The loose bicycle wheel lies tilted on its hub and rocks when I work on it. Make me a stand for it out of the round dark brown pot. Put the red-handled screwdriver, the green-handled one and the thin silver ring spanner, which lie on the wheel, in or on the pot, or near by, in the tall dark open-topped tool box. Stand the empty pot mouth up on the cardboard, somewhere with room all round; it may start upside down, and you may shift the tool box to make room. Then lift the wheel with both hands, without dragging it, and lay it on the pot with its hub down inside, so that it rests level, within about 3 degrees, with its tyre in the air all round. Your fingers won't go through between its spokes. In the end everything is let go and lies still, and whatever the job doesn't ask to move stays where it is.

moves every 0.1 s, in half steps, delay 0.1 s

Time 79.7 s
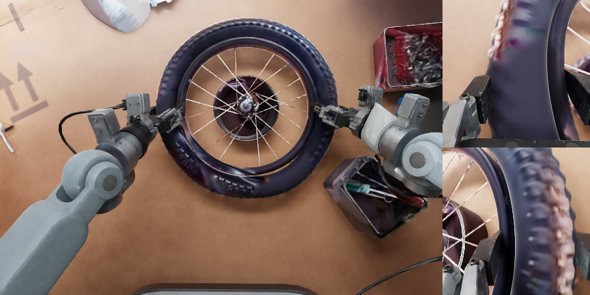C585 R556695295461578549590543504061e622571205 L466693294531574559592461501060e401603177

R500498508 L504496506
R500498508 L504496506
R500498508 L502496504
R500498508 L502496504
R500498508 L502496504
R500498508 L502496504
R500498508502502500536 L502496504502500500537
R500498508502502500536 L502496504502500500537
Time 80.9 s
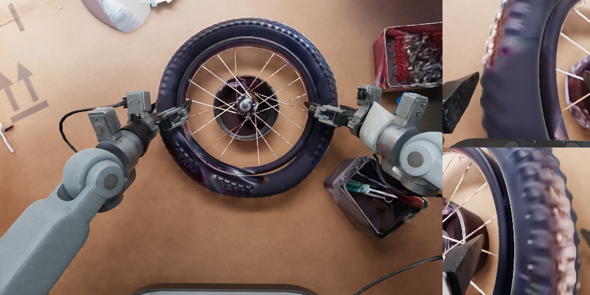C585 R555695295461578549590543503096e621572205 L467692296531573561592460500096e401603177

L500504496
hold
R506482492 L495486488
R513466485 L489468479
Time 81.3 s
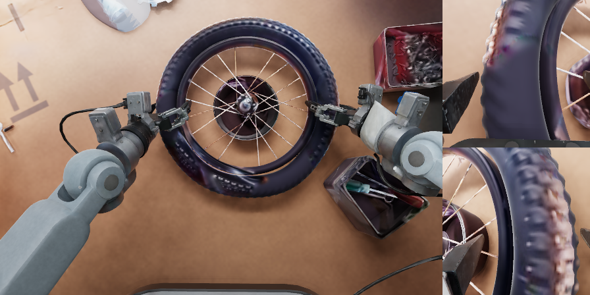C585 R556694295461578549590543503096e622570204 L467692295531573560592461500096e401602176

R519440477 L481440473
R513422473 L480420471
R507412480 L489408479
R499408488 L495408488
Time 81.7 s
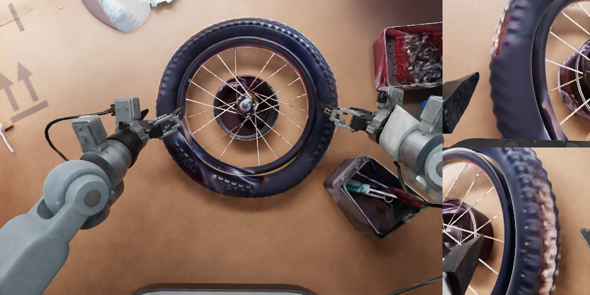C585 R561682291462578549591542502096e628562199 L464681289531574560592461501096e395599171

R494426494 L498424496
R494448496 L498446498
R492476496 L498474498
R496490500 L498490500
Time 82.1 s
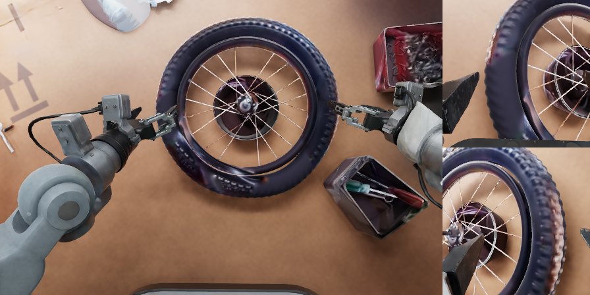C585 R561670290461578550590543503096e632554196 L464668288531573560592461500096e391595168

L496500500
L496500500
L496500500
L496500500
